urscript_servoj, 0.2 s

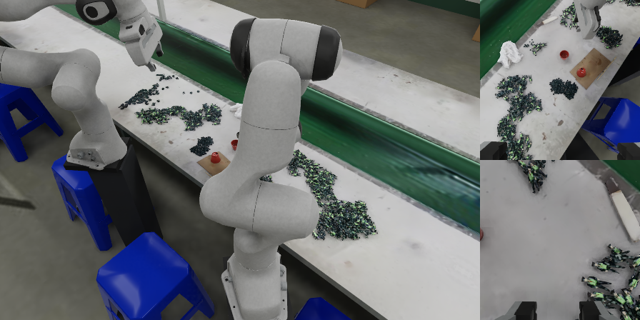R joints -21 22 -1 -145 -47 183 72, 386 -102 68, 20 14 -97, 73 -68 6, 30. L joints 9 -74 12 -170 9 111 57, 212 237 376, 17 -20 -97, -80 -60 -1, 78. Camera -339 -629 941, 51 46 -73, 67 -74 -1
servoj([-0.3716, 0.3918, -0.0235, -2.5374, -0.8270, 3.1892, 1.2519]) # right
rq_move(156) # right
servoj([0.1603, -1.2887, 0.2165, -2.9653, 0.1648, 1.9406, 1.0022]) # left
rq_move(1) # left

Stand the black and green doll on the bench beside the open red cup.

servoj([-0.6996, 0.3626, 0.2450, -2.5839, -0.7775, 3.0676, 0.9567]) # right
rq_move(157) # right
